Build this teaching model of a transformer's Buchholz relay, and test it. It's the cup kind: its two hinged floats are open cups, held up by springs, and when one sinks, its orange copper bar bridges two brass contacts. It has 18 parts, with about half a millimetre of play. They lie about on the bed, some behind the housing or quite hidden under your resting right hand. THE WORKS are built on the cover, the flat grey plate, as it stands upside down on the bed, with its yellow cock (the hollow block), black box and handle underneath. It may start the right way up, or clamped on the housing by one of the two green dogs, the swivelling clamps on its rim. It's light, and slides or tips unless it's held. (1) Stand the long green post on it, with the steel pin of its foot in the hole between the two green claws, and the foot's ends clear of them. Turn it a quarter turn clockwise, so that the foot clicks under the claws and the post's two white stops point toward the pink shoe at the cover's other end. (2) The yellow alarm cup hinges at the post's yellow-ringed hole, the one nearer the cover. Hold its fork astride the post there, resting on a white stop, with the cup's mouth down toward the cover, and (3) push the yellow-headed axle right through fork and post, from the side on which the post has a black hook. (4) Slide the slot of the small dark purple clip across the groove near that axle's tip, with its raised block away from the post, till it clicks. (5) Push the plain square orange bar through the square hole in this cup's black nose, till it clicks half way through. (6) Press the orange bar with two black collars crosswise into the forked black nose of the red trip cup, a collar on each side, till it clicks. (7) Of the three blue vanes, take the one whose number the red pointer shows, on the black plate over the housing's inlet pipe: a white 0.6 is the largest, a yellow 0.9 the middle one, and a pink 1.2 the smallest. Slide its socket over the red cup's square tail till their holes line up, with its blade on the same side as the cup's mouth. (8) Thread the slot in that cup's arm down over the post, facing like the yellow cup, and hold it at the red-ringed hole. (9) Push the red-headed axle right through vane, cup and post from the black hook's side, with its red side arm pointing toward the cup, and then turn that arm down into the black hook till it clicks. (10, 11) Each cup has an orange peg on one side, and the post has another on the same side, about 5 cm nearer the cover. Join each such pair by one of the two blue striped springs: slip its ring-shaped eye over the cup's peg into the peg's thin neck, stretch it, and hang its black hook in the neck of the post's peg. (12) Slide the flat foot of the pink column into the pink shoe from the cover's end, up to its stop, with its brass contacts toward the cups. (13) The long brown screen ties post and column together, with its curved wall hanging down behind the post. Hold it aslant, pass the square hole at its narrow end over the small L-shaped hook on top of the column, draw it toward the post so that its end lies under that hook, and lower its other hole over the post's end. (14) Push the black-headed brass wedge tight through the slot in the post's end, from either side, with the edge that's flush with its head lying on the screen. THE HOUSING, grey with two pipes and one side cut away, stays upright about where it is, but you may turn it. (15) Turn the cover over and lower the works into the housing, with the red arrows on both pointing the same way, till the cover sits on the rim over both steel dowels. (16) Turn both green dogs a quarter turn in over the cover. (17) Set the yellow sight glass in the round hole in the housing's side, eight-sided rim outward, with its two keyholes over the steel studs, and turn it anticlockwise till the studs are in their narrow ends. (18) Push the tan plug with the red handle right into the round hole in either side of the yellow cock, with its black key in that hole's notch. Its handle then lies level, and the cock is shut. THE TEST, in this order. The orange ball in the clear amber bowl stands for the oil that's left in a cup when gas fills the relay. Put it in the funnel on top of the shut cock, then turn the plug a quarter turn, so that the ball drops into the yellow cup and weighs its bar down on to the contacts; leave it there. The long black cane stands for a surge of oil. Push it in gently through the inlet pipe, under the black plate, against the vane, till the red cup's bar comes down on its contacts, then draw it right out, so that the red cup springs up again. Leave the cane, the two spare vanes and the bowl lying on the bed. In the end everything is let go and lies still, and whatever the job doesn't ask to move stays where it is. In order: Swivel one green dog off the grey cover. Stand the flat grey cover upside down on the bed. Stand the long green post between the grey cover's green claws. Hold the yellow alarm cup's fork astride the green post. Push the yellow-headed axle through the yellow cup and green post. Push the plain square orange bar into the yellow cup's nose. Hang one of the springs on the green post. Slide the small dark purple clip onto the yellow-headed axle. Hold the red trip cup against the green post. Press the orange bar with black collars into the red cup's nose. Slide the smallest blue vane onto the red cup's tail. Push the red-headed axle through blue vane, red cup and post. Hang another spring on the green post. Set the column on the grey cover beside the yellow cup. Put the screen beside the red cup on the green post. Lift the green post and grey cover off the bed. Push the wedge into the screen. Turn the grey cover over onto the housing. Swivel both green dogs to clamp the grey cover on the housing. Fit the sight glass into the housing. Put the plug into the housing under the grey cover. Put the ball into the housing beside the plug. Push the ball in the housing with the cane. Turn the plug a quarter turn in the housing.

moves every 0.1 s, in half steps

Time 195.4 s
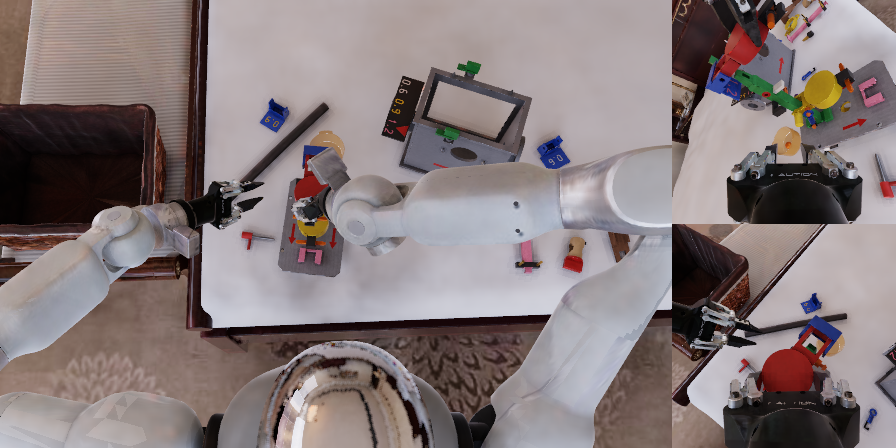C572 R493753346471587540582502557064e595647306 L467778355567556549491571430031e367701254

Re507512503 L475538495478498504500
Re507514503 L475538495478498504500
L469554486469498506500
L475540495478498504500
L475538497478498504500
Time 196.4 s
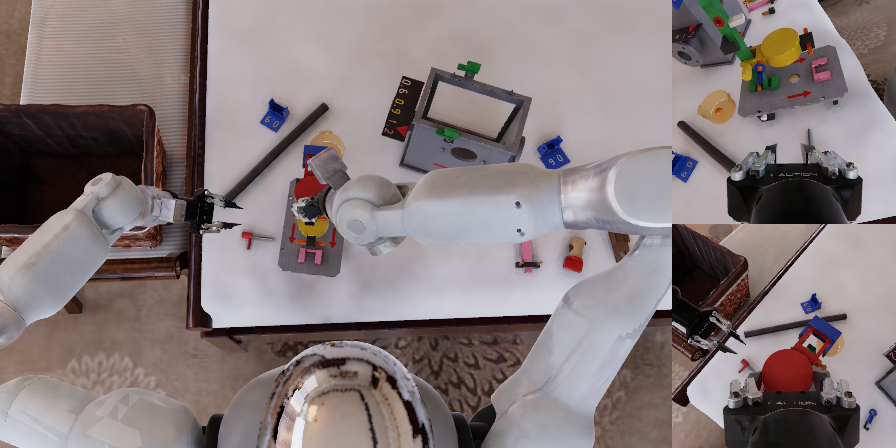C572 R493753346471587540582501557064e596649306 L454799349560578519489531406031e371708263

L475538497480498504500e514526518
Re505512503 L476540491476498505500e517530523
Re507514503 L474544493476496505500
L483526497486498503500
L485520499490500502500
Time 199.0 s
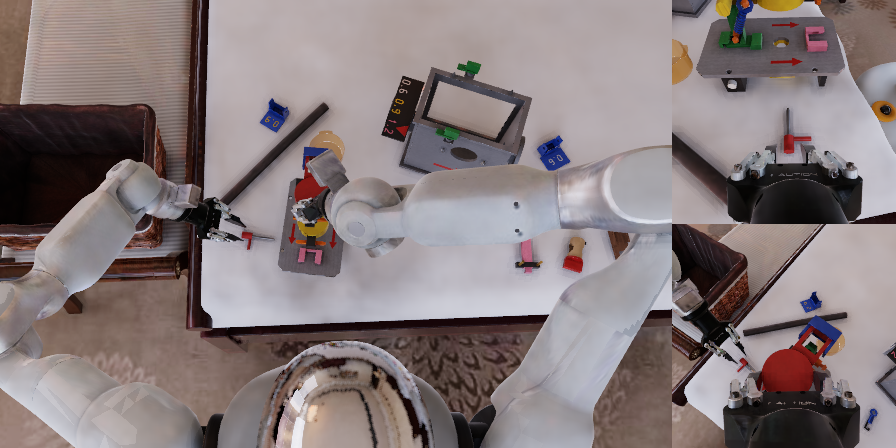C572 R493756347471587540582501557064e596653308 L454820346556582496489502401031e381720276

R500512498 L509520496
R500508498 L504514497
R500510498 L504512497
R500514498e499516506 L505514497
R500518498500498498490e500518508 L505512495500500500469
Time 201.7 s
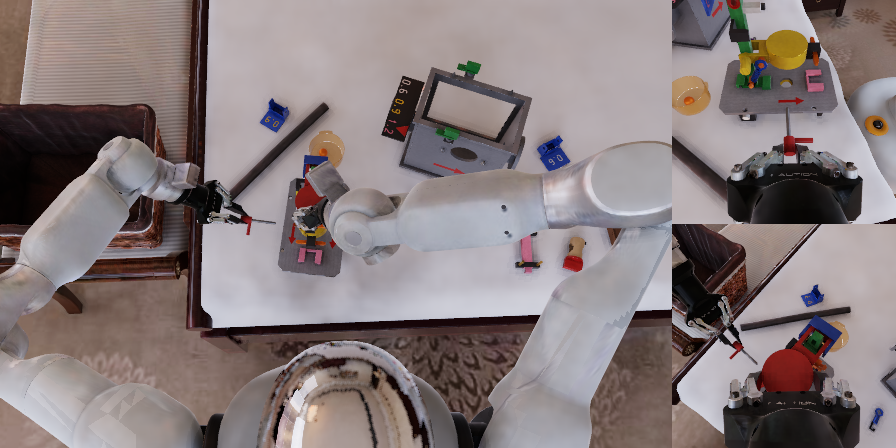C572 R493764346472587540582500557064e595659311 L458798348558581495489501401015e379713276

R500512502 L523420524503500493490e501494506
R500512500 L523424524
R500512500 L525426526503500495490
R500512500500500502490e503518504 L530422529503500493490
R500512502e505518503 L530426527
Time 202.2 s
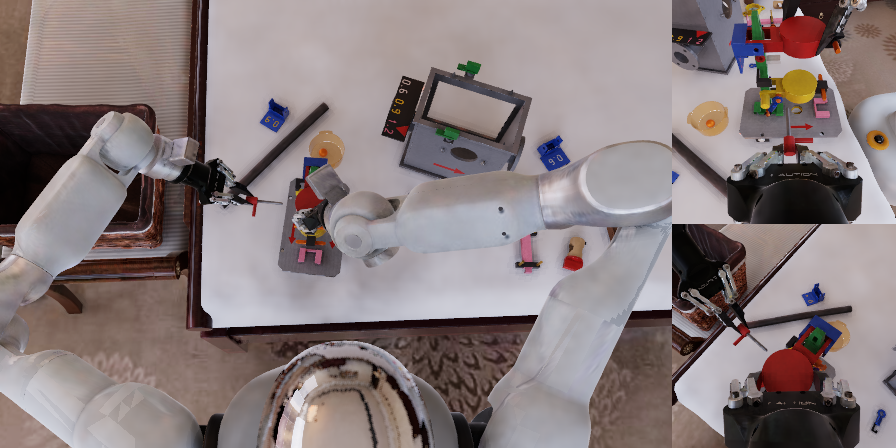C572 R493767346472587541582500557064e594661312 L463782353561579495490502401015e379712278

R500510500 L531440531501498496490
R500506500 L531454531
R500504502 L528464527501498496490
R500506502 L523468524
R500504502 L518474519502498498490e503482516
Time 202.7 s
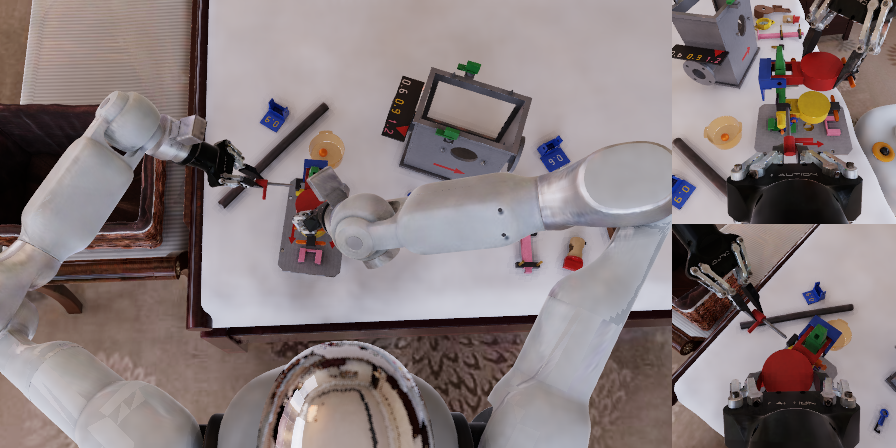C572 R492769346471587541582500557064e595662312 L469774359563577496492502400015e382711283

R500504502 L515476515e501478514
L506484509500498500490
R500508502 L505488505
R500512500 L505490503
R502514498 L505490503
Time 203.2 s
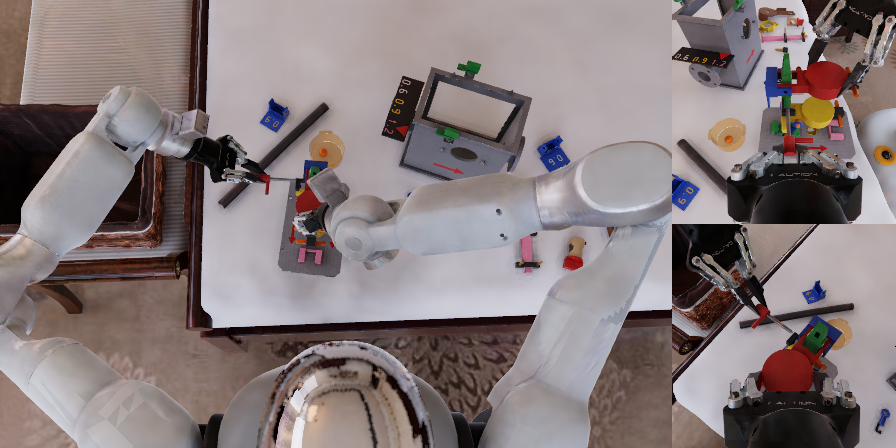C572 R493770346471587541582500557064e594663313 L470772360563578497494501400015e382709285

R500512498 L505490503
R500512498 L504492501
R500510498 L504492501e496482503
R502506500 L504494501e496482503
L498494502
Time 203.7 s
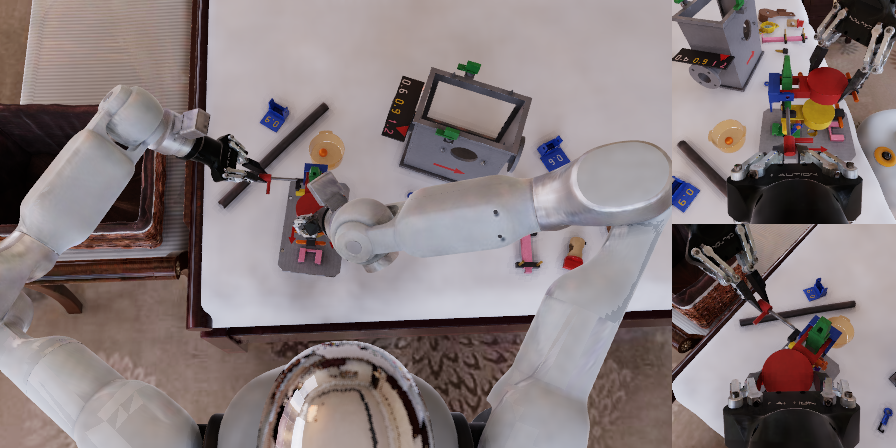C572 R492772345471587540582500557064e594664313 L470772361563577497493501400015e382707285

L500494502
L500494500
L500494500
L502494502
L502494502
L502494502
L502494502
L502494502
L502494502
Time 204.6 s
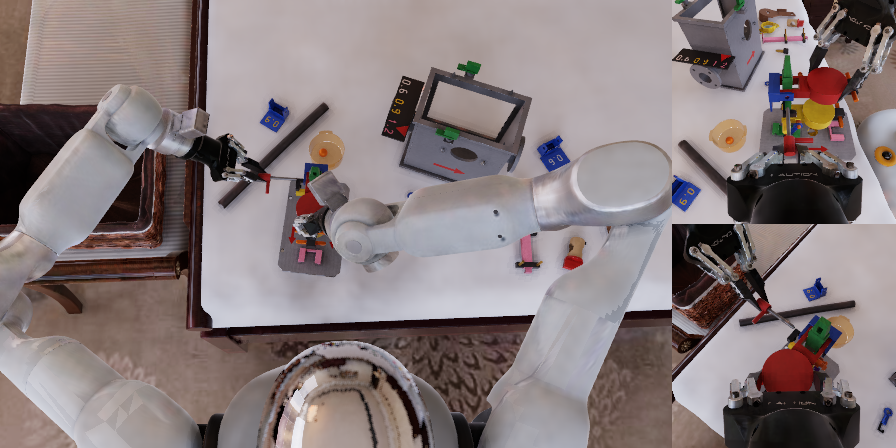C572 R493772346471587541582500557064e594664313 L470772361563577497493501400015e382707285

L502496500
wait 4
R500502500 L504498499
R500504500500500498490 L506498501
L508498500
L508496500
L510496498
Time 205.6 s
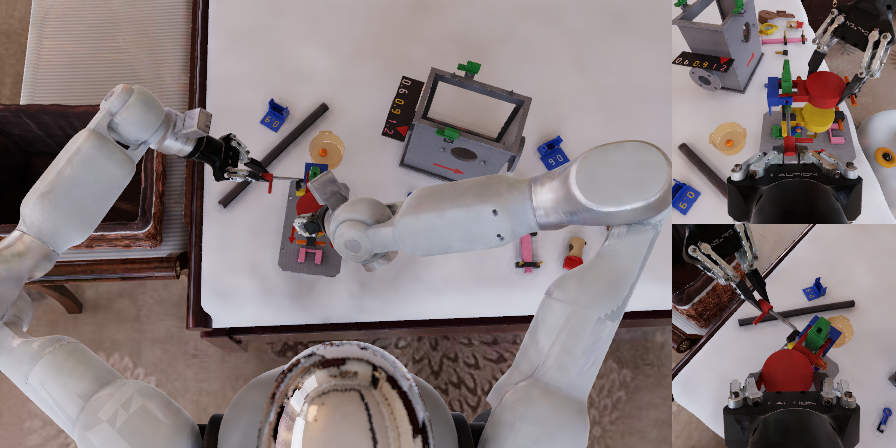C572 R493773346472587541582500557064e594664314 L472771360563577497493502400015e382707286

L510496500
L506498501
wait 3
R499500496 L502500502
R499500496 L504500501
R499500496
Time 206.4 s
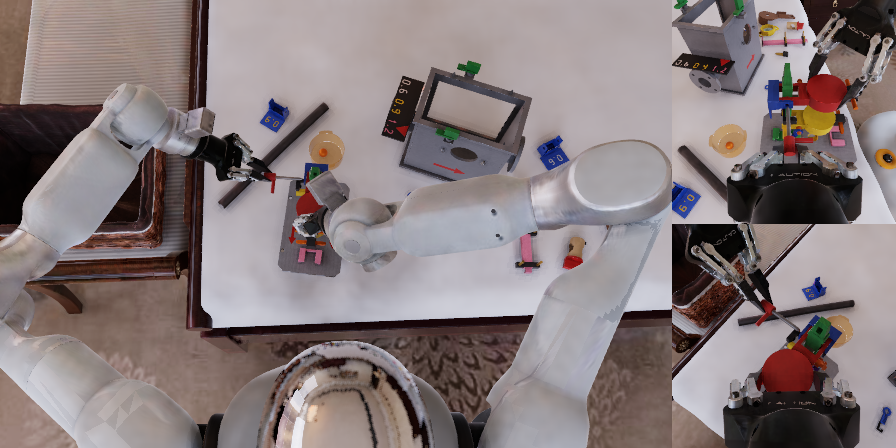C572 R493773346472587541582500557064e593664314 L473771360564577497493502400015e382707286

hold
hold
hold
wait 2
L504500501
L508500500
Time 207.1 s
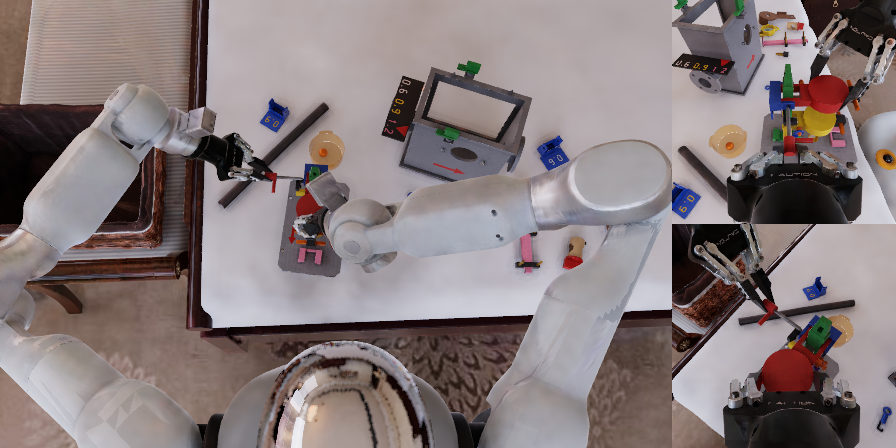C572 R493773345472587540582500557064e593664314 L473771361564577497493502400015e382707286

L512500500
L512500498
L512500498
L512502498
L514502499
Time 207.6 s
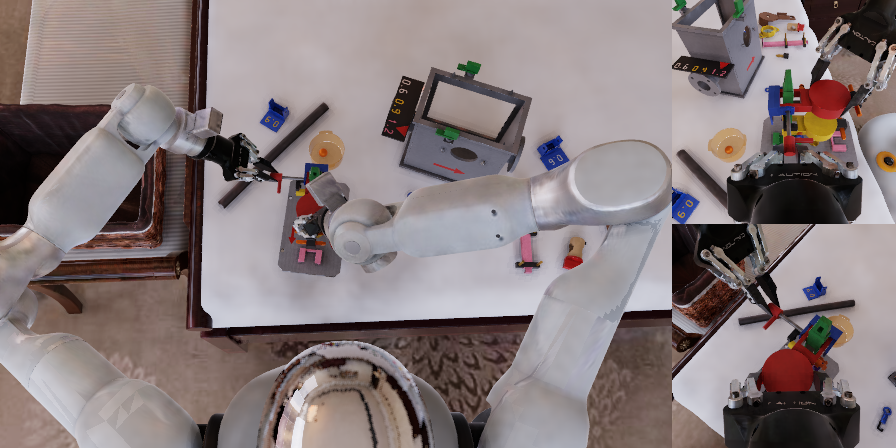C572 R493773345472587540582500557064e593664314 L476771360563577497493502400015e383707287

L516500499
L518500498
L516500499
L518500498e504492507
L518500498e504492507
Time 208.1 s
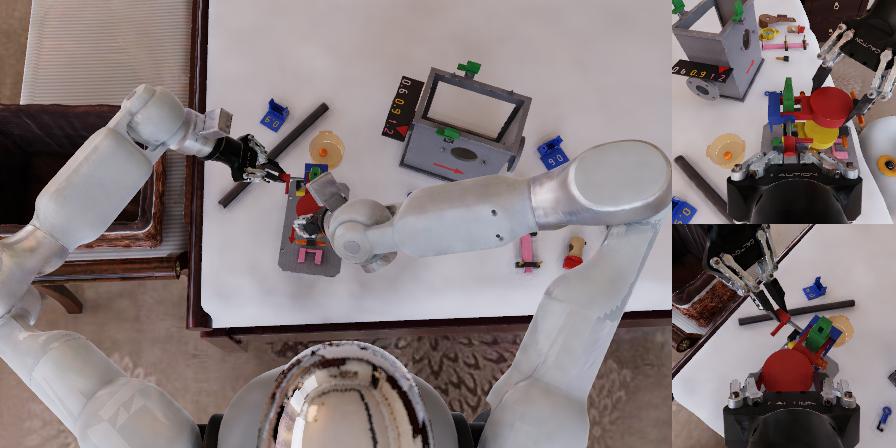C572 R493773345472587541582500557064e593664314 L480771360564577497494502400015e384707289

L516500499
L518500498
L518500498
L518500498
L518500498
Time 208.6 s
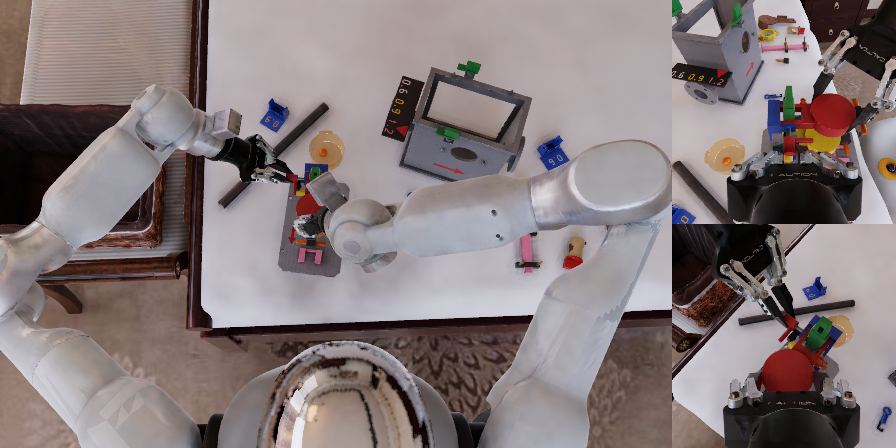C572 R493773345472587541582500557064e593664314 L484771360563577497493502400015e385707290

L518500498
L512500500
L512500500
L514500499
L512500500
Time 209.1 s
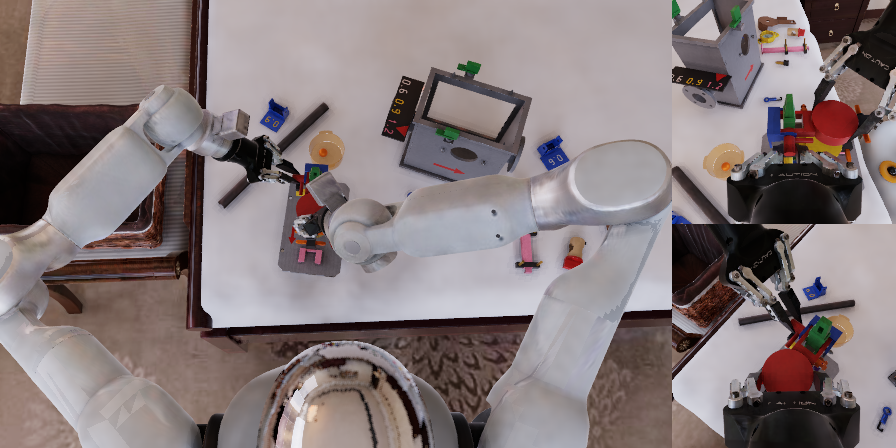C572 R493773345472587541582500557064e593664314 L487771359563577497493502400015e386707291

L506500499
L506500499
L504500499
L504500499
L504500499
L504500499
L504500499
L504500499
L504500499
L504500499
L504500499
L504500499
L504500499
L504500501518502497490
L504500501534502495490
L502500498538500497490
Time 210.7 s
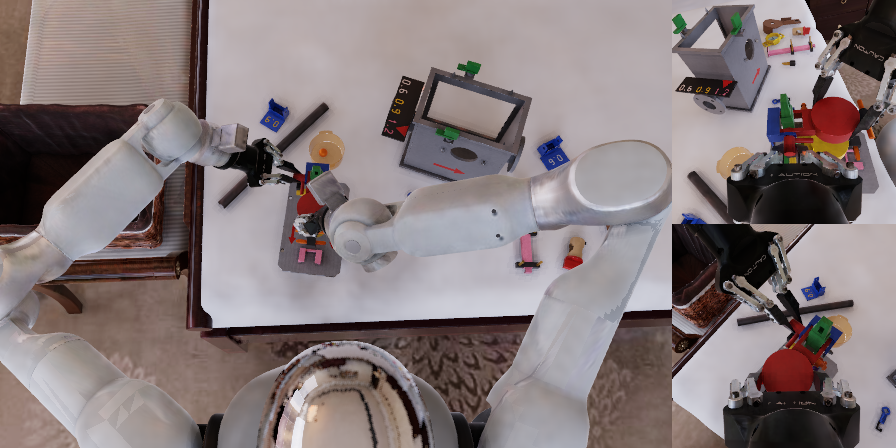C572 R493773346473587541582499557064e593664314 L487771360565576508493517402015e383708286

R497500496 L502498498538500497490
R497500496 L502498498538500497490
R497500496 L502498498538500497490
R497500496 L502498498538500497490
R497500496 L502498498538502497490
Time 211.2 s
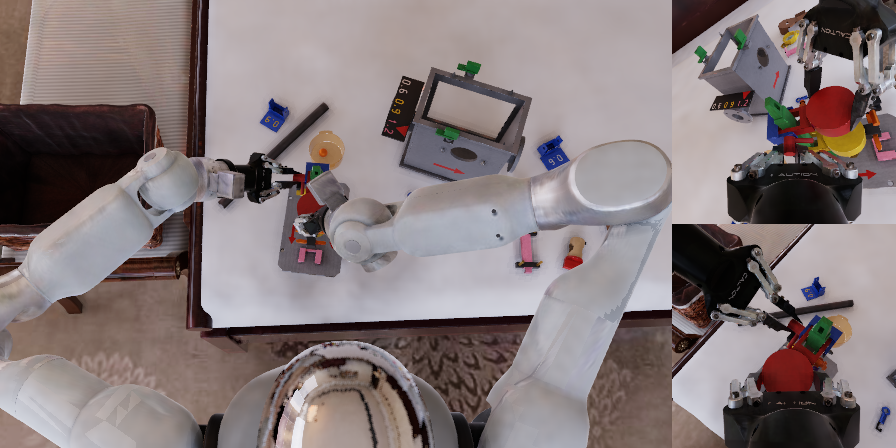C572 R493773346473587541582499557064e593664314 L487771360566567534494550414015e375708274

R497500496 L502498498538502497490
R497500496 L502498498538500497490e485510454
R497500496 L502498498538500495490e487512456
R497500496 L502498498538500495490
R497500496 L502498498538500495490
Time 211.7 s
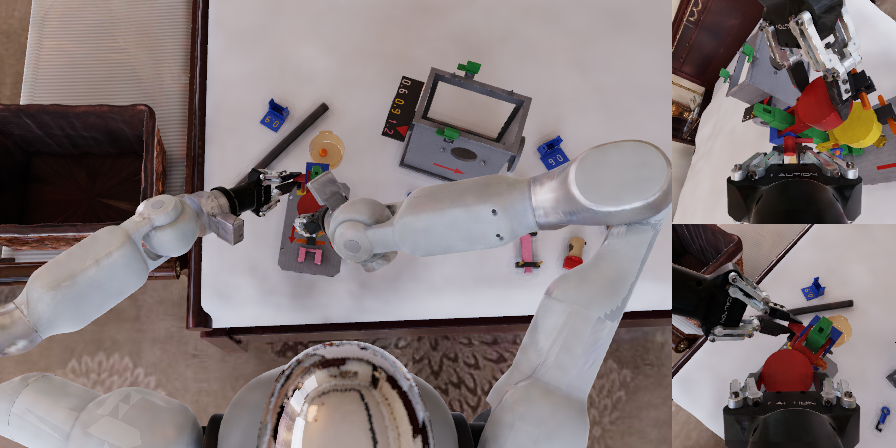C572 R493773346473587541582499557064e593664314 L487772361568549554495577436015e372709264

R497500496 L501496496538500497490
R497500496 L501498496538500497490
R497500496 L502498498538500495490
L502498498536500495490
L502498498536500497490
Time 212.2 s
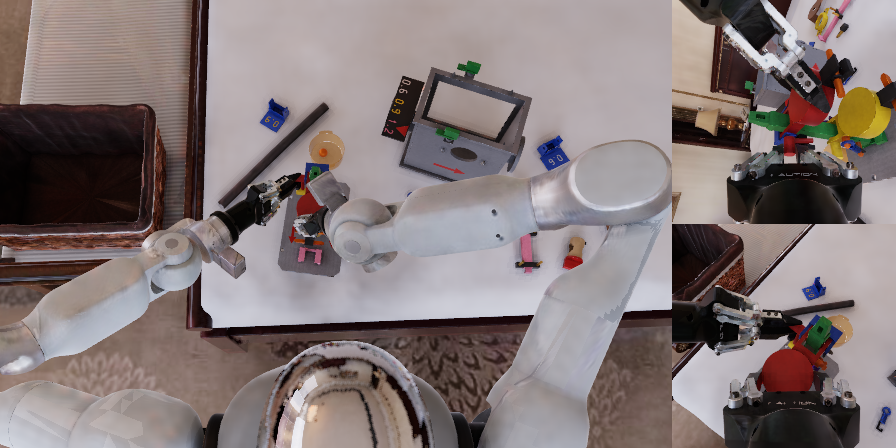C572 R493773346472587541582500557064e593664314 L487771361569526568497594467015e372713260

L502498500538500497490
L504498499538502495490
L504498499538502495490
L502498500538500497490e520548496
L504498499538500497490e524552495
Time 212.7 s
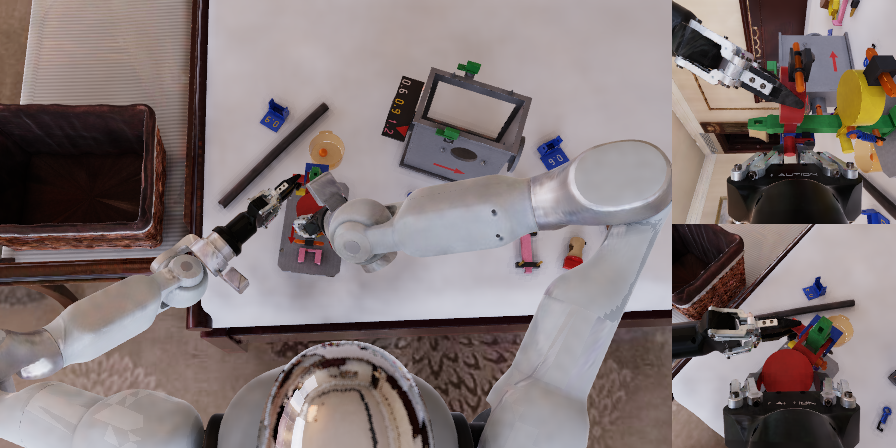C572 R493773345472587540582500557064e593664314 L487771361570499572500600501015e375721260

L502498500538500495490
L502498502522500496490
L504500501506500499490
hold
hold
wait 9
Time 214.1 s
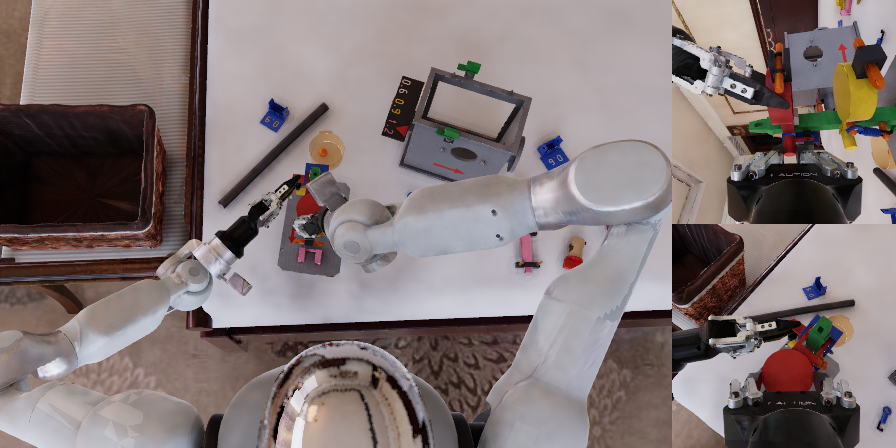C572 R493773345472587540582500557064e593664314 L487771362570489571502599514015e378726260

R500500502500500500514 L502498502492500502490
R500500502500500500510 L502500502484500503490
R500498502500500500508 L502498500490502502490
R504498507
R506498509
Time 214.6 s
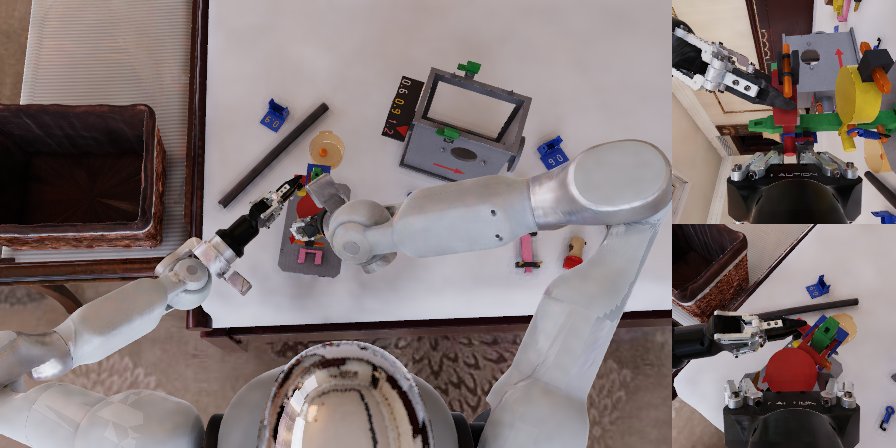C572 R492773344472588539582500558073e593664314 L488771361570494571501600507015e377724260

R506498509 L498498502
R506498509
R506498511
R506498511
R506498509
R506498509
R506498509
R506498509
R506498509
R506498509
R504498509
R504498507
R503498505
R503498505
R501498506
R501498504
hold
L500500500500500500514
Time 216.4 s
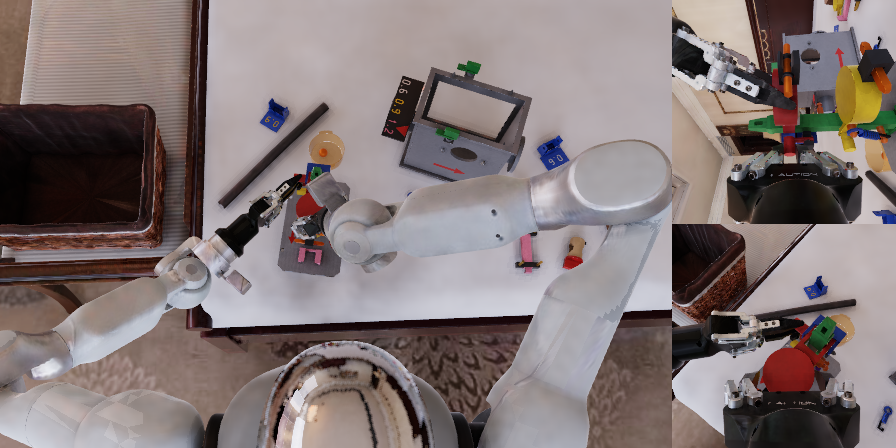C572 R492773345472587540582500557073e593664314 L488771362570494571501600507015e377724260

L500500500500500500510
L500500498500500500508
L500504498
L500504498
L500504498
L500504498
L500504498
L502504498
L502504498
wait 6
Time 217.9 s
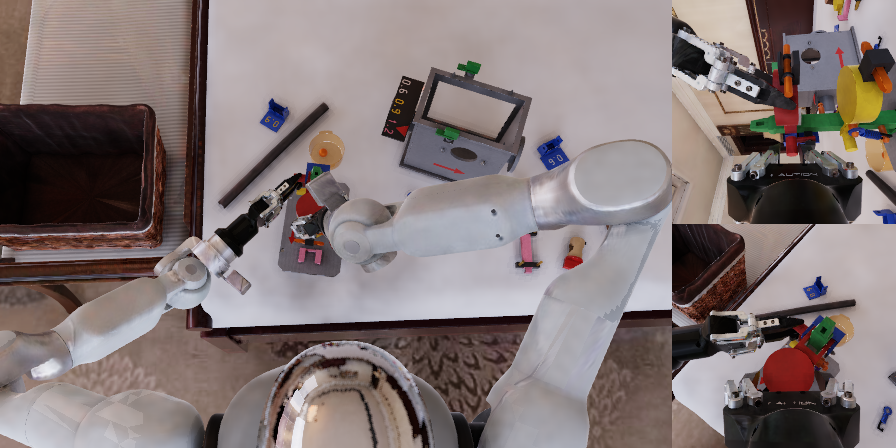C572 R492773345472587540582500557073e594664313 L488771362570494571501600508024e376724259

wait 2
R508478490 L482502483
R516454478 L464502464
R530438486500504500500 L455504458
R540438496498510498500 L459502457
R531456504498508500500e538490474 L474502471
